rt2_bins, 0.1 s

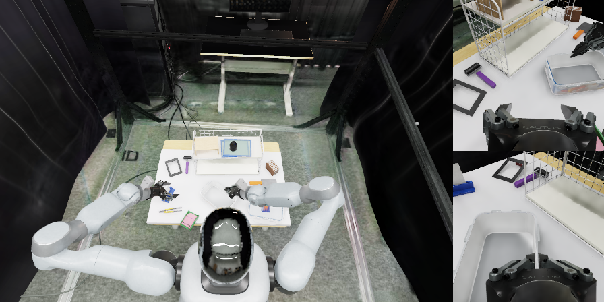R 520 6 54, 45 54 -71, 77 -63 1, 6. L 460 275 161, 44 -53 -72, -76 -65 0, 82. Camera -140 5 1406, 57 0 -82, 1 -100 1

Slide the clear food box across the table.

0 126 120 128 128 128 113 255 128 128 128 128 128 128 46
